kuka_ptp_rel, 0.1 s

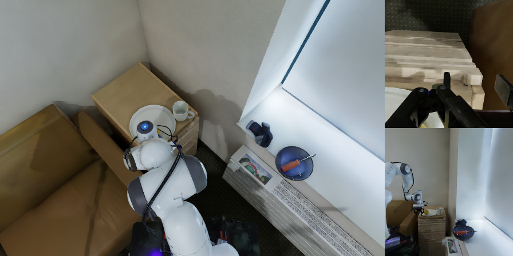R joints 24 34 0 -122 1 156 -24, 518 230 33, 0 0 -100, -72 69 0, 61. Camera 66 46 1290, 44 -1 -90, 1 -100 2

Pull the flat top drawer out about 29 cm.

PTP_REL {A1 0.10, A2 1.18, A3 -0.03, A4 0.71, A5 0.04, A6 0.36, A7 0.05}
GRIP(62.0)
